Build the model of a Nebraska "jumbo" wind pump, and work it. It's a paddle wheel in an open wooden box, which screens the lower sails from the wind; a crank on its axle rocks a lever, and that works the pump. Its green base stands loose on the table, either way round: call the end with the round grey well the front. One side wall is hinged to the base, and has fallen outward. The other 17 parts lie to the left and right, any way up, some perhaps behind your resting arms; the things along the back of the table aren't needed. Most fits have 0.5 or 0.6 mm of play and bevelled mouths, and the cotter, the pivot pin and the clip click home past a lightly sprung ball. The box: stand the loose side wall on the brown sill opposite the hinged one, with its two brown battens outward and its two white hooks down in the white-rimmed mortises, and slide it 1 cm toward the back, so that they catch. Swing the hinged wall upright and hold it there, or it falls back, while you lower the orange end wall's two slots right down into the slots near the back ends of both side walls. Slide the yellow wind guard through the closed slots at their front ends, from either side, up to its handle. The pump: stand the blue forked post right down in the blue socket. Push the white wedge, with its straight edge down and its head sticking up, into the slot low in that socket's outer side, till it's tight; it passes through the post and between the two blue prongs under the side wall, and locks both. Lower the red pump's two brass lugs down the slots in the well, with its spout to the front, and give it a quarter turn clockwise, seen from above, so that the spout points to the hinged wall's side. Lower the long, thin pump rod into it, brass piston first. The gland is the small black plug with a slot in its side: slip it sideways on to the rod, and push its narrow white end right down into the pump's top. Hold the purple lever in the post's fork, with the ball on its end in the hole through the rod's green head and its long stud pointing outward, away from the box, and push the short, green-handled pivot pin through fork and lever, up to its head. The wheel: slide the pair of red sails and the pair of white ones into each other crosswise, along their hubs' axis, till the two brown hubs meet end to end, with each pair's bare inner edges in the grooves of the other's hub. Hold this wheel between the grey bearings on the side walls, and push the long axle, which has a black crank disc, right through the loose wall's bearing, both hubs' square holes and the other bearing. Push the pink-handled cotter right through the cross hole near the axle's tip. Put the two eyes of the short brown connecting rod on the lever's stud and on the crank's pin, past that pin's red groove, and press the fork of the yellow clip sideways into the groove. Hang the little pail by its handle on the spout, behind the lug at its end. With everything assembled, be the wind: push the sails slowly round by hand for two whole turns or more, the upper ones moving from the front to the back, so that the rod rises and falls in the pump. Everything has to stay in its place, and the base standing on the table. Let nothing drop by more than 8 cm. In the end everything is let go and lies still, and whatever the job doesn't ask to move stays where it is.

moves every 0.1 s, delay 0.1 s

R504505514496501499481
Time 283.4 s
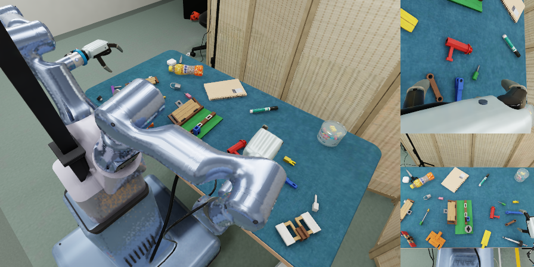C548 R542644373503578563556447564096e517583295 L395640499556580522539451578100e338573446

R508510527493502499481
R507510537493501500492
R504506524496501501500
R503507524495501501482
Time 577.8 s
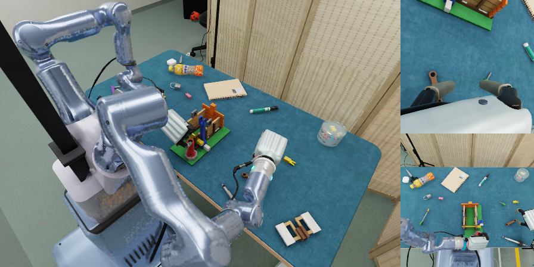C548 R546653377484583554547458578035e491600278 L482663395544585530555502416036e430570445

L502510499497495502500
L505511503499497500500
L504509502
L503507501500498501500
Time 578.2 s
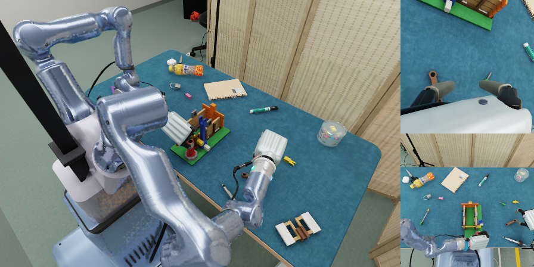C548 R546653377484583554547458578035e491600278 L484667396541586531559501419036e430573444

L503506501
L503506500
L504506501499499500500
L501505499
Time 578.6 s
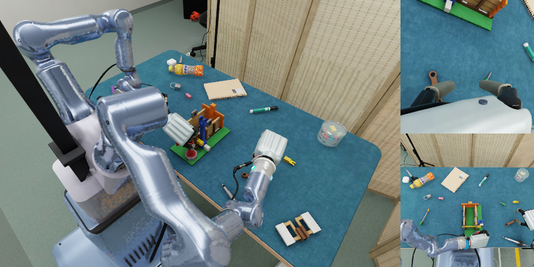C548 R546653377484583554547458578035e491600278 L485669397540586532560502420036e430574444

L500502499
hold
hold
hold
L500500499500500500461
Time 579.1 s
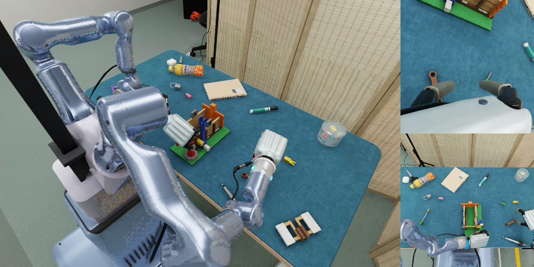C548 R546653377484583554547458578035e491600278 L485670397539586532561501421036e430575444

L500500500500500500461
L500500500500500500481
L500500500500500500481
L500500500500500500481
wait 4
L500501499500507500490
L501502499500513500490
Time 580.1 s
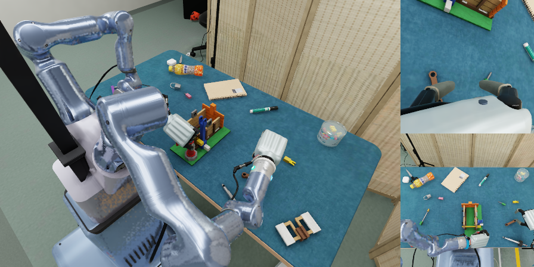C548 R546653377484583554547458578035e491600278 L485670396541587528556500417025e430574444

L500502500501518499490
L500502500502521499490
L500502500502522499490
L500501500502522499490
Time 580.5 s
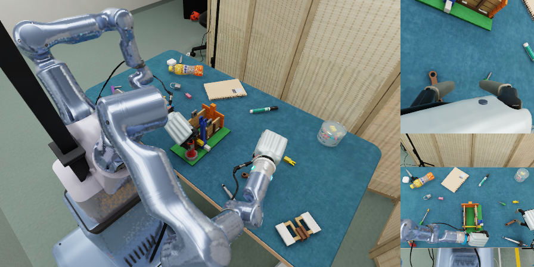C548 R546653377484583554547458578035e491600278 L485670396547587516532499405025e432574442

L499501500502521499490
L500501500502521499490
L500502500502522499490
L500502500502522499490
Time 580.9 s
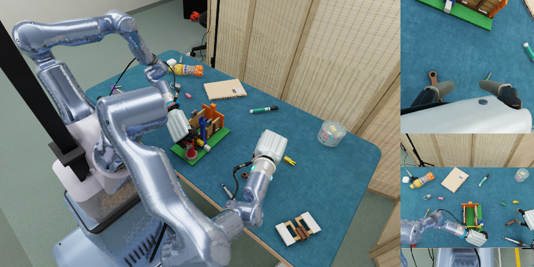C548 R546653377484583554547458578035e491600278 L485670397549587504508500400025e434577438

L500502500501513499490
L499502499501505499490
L498502500
L499502500
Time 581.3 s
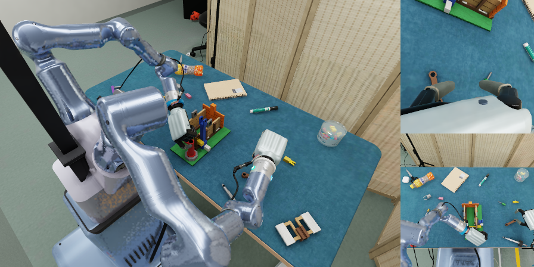C548 R546653377484583554547458578035e491600278 L486670397550586499497500400025e435581436

L499502500
L498502500
L498502500
L499502500
L499502500
L499502500
L499502500
L499502500
L499502500
L499502500501500500520
L499502500501500500520
L499502500500500500516
L500498499499500500505
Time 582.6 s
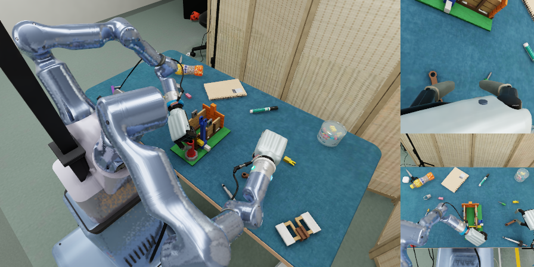C548 R546653377484583554547458578035e491600278 L485671397550586499496501400034e435581436

hold
hold
hold
L497493500
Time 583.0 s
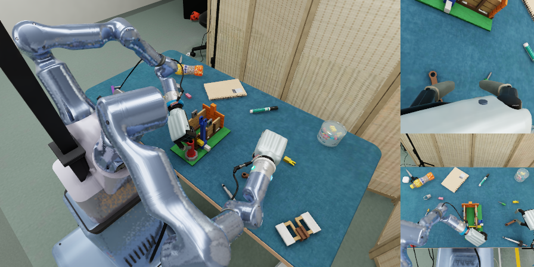C548 R546653377484583554547458578035e491600278 L485671397550587499497501400034e435580436

L493486500
L492482501
L493482501
L497489501
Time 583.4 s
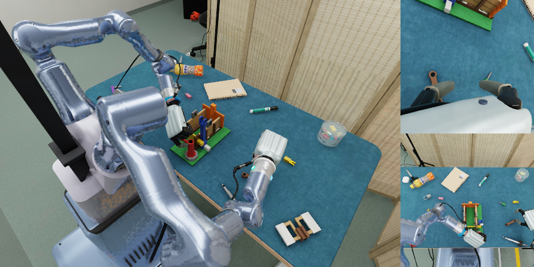C548 R546653377484583554547458578035e491600278 L481665397550587499496501400034e435575437

L500496501
hold
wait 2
L508479500496495498500
L515458501492490497500
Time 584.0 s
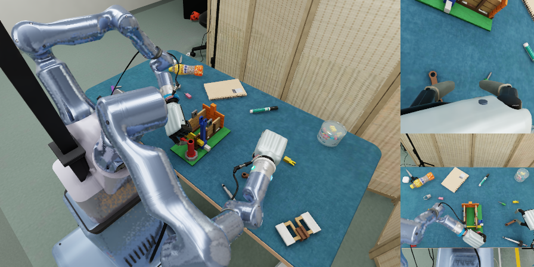C548 R546653377484583554547458578035e491600278 L482662397550586499499499400034e435570438

L521451504489487496500
L522456507489486496500
L522462511488485497500
L522464513488484497500
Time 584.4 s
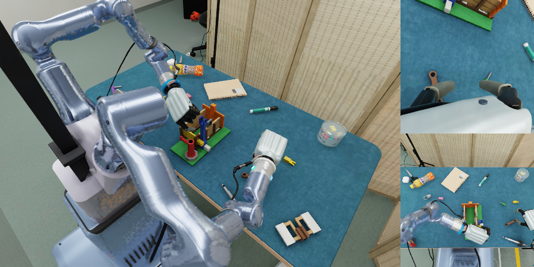C548 R546653377484583554547458578035e491600278 L492642399556583495520481404034e431562443

L521466516488484497500
L520467519488484497500
L519469522488484497500
L518470524488484497500
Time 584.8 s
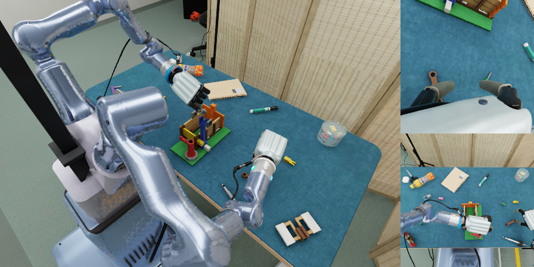C548 R546653377484583554547458578035e491600278 L499630405560580495537467413034e427559446

L517472527488484497500
L517474529488484497500
L515476532488483497500
L513477533488483497500
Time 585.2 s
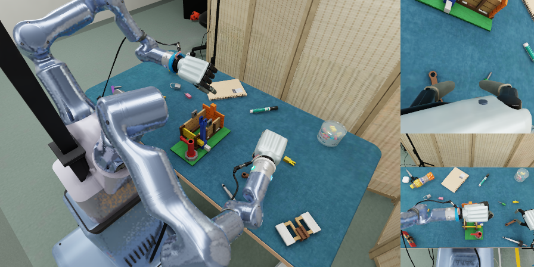C548 R546653377484583554547458578035e491600278 L507619418565576496555450433034e422558450

L511480534489484498500
L509482534490485498500
L505489524493490498500
L504491525493490498500
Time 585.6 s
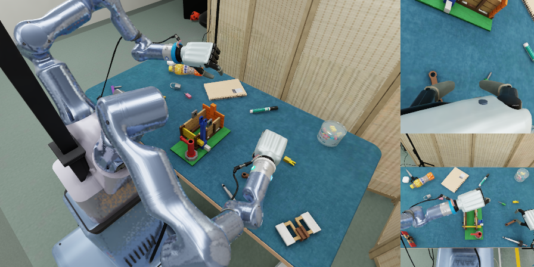C548 R546653377484583554547458578035e491600278 L510613428567574499563442449034e418558453

L505489530491488498500
L504490526493489499500
L502492527493489499500
L501492531491488499500
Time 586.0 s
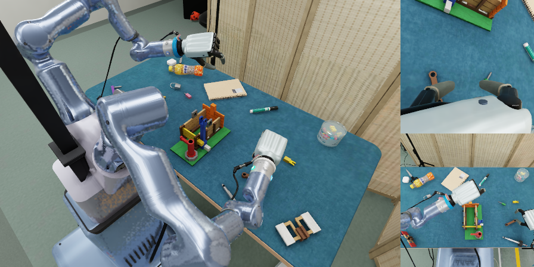C548 R546653377484583554547458578035e491600278 L512608440569572502569435468034e415558455

L500494528493489499500
L499496528493489499500
L498496532492488499500
L498497529493489499500
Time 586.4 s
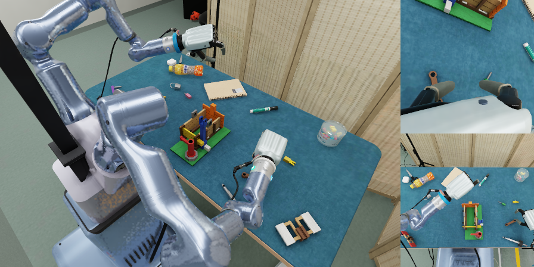C548 R546653377484583554547458578036e491600278 L512606450569572505572432484034e413559456

L496498528493489499505
L494499532492487499500
L495500529494489499500
L494501527493489499500
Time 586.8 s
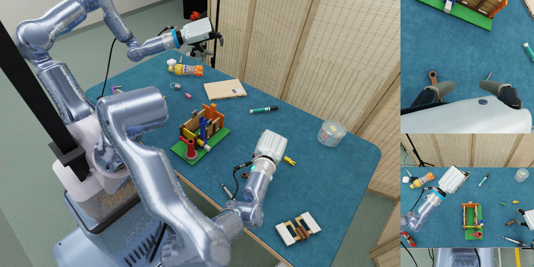C548 R546653377484583554547458578036e491600278 L510606463569571509571430504036e410560458

L491502532492487499500
L491503527493489500500
L490504527493489500500
L488505530492488499500
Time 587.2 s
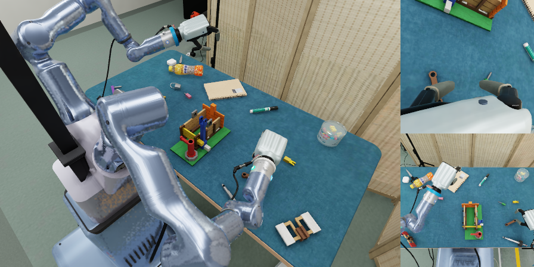C548 R546653377484583554547458578036e491600278 L507607474568572513569431523036e408561459

L489506527494489500500
L488507525494489500500
L485508527492487500500
L486509525493489500500
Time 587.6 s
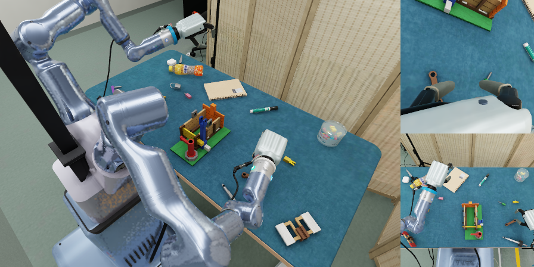C548 R546653377484583554547458578036e491600278 L502609483566574517564434538036e406562460

L485510522493489500500
L482512525493487500500
L483512521494489500500
L482513519493489500500
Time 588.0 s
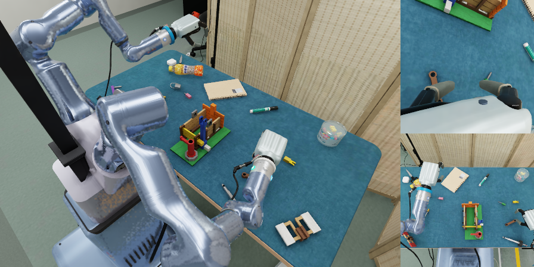C548 R546653377484583554547458578036e491600278 L496613493562575521556438555036e404564461

L479515521492487500500
L481514519493489501500
L480515516494489501500
L477517517493487501500
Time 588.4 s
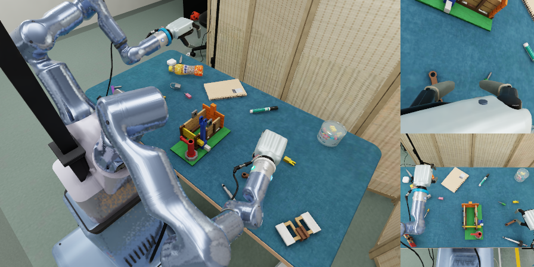C548 R546653377484583554547458578036e491600278 L488619501558578524547445569036e402566462

L478517515493489501500
L478517512493489501500
L474519512493487501500
L477518510494489501500
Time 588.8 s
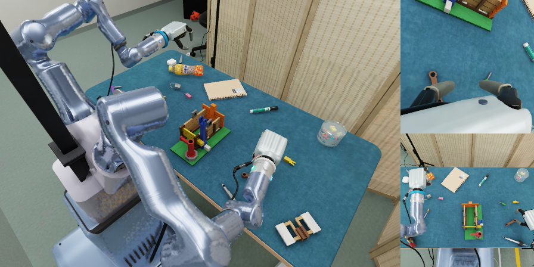C548 R546653377484583554547458578036e491600278 L480624505553581525536452580036e401568462

L476519508494489501500
L473521507493487501500
L475520506493488502500
L476520503493489502500
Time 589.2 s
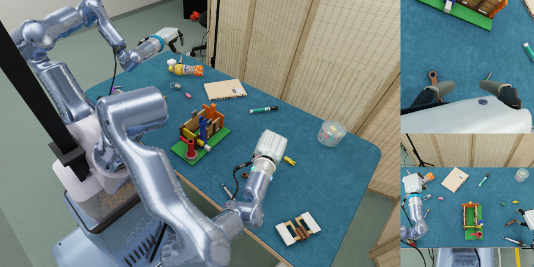C548 R546653377484583554547458578036e491600278 L470632508547584526524460588036e400572462

L473521502493488502500
L473522501493489502500
L474521499494489502500
L472522497493488503500
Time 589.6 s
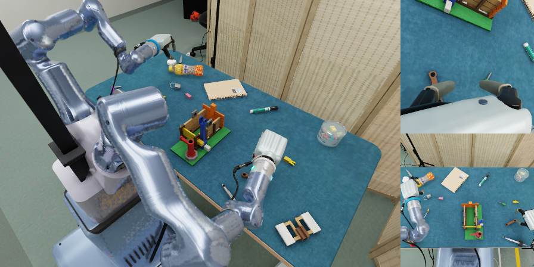C548 R546653377484583554547458578036e491600278 L459640509540588525509469595036e400575462

L473522496493489503500
L473521494494489502500
L472522491493488503500
L473522491493488503500
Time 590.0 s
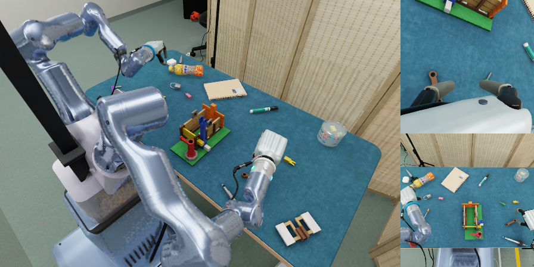C548 R546653377484583554547458578036e491600278 L448649506533592522495479598036e399580462

L474521489494489503500
L472522486494488503500
L472523485493488503500
L474522484493489503500
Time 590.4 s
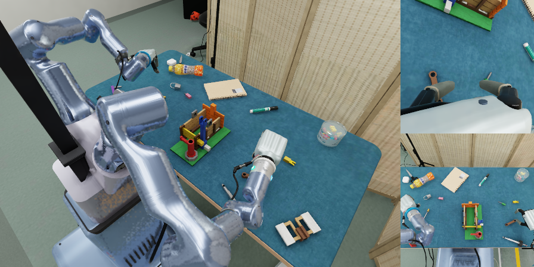C548 R546653377484583554547458578036e491600278 L438657501526595518480487597036e399585461

L474521482493489504500
L474522481493489504500
L483514488496493502500
L484514486496493502500
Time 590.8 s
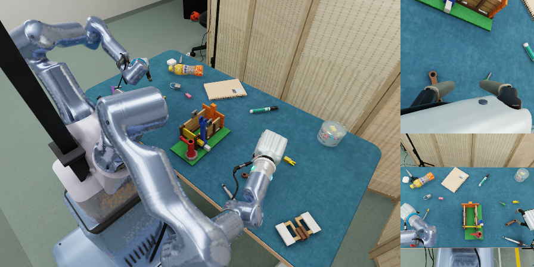C548 R546653377484583554547458578036e491600278 L430663495520597514469493595037e400590459

L481518482495491503500
L478522478494490504500e506510494
L484515484496493503500e506504497
L489512488497496503500
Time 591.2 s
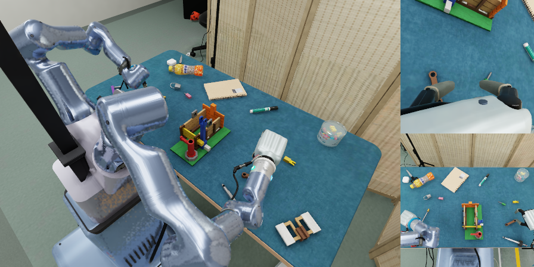C548 R546653377484583554547458578036e491600278 L424670488515598510459497591037e401593458

L492513490497496502500
L492514490497496502500
L493512492498497501500
L494510493498497501500
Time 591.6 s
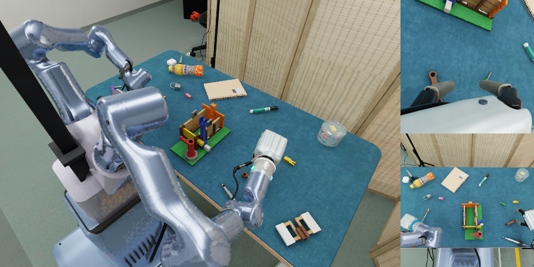C548 R546653377484583554547458578036e491600278 L421674485513599507455499590037e402595456

L494509494e506499498
L495508495e507497499
L497505496499499501500
L497504497
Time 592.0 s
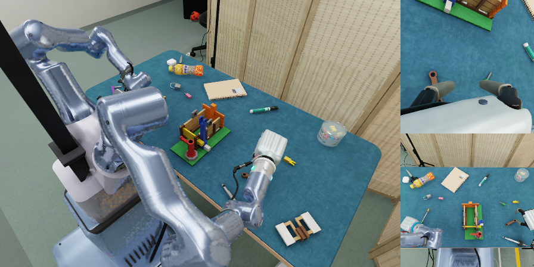C548 R546653377484583554547458578036e491600278 L419677483511599506453500588037e403596455

L497506496499498501500
L498505497
L499502498
Le503496501
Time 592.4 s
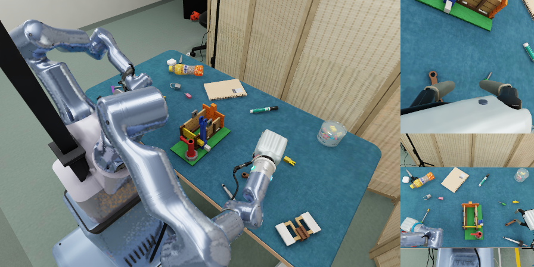C548 R546653377484583554547458578036e491600278 L418678482511599506452500588037e404596455

hold
hold
hold
hold
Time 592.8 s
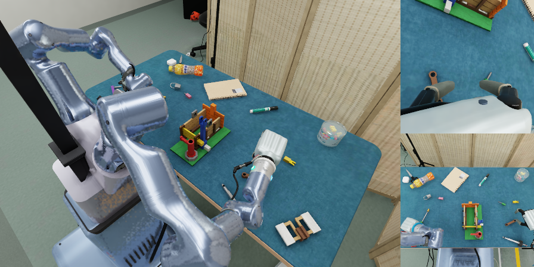C548 R546653377484583554547458578036e491600278 L419678482511599505452500588037e405596455

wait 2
L500511500
L500519500
L501522498
L500516499
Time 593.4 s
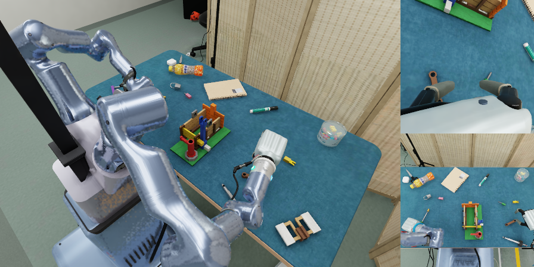C548 R546653377484583554547458578036e491600278 L419684482511599506452500587037e406599453

L500513499
L500511500
L500510499
L501509500
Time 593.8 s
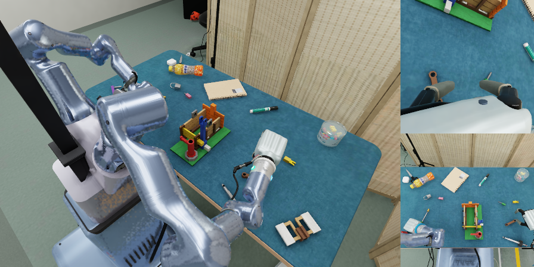C548 R546653377484583554547458578036e491600278 L419688482511599506452500587037e406601451

L501508500
L501508500
L500508499
L500506499
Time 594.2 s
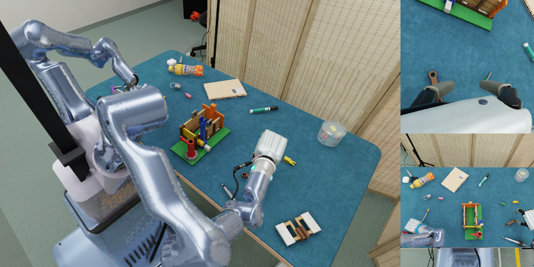C548 R546653377484583554547458578036e491600278 L419691482511599506452500587037e407603450

L500503500
hold
hold
hold
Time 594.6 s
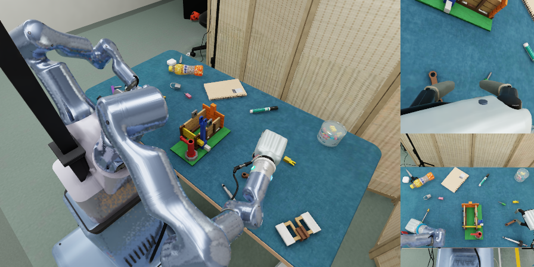C548 R546653377484583554547458578036e491600278 L419691482511599505452500587037e407603449

L500500500500500500461
L500500500500500500461
L500500500500500500490
L500500500500500500492
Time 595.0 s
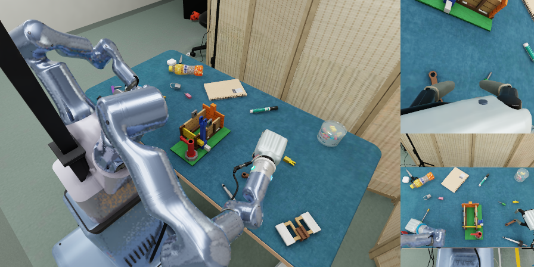C548 R546653377484583554547458578036e491600278 L419691482511599505452500588013e407602450

L500500500500500500492
L500500500500500500492
L500485500
L500470500
L499476503
L501490503
hold
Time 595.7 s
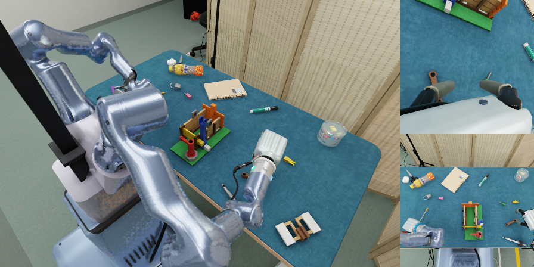C548 R546653377484583554547458578036e491600278 L419684482510599505452500588013e405600452

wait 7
Le489510498
Le479521495
L497502499e475527491
L497502498e475529487
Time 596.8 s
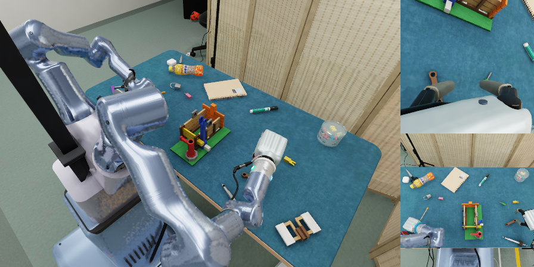C548 R546653377484583554547458578036e491600278 L420684482511599505453500588013e401605451

L497501499e478527486
L494500499
L493498501
L495497502
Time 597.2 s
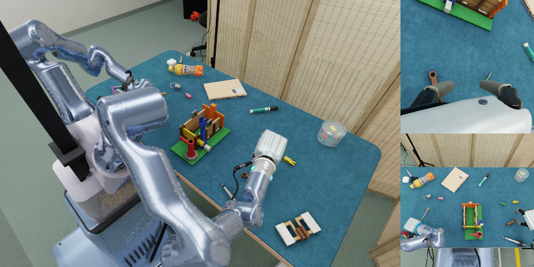C548 R546653377484583554547458578036e491600278 L420684482511599505452501588013e397610448

L497499501
L499499501
L499499502
hold
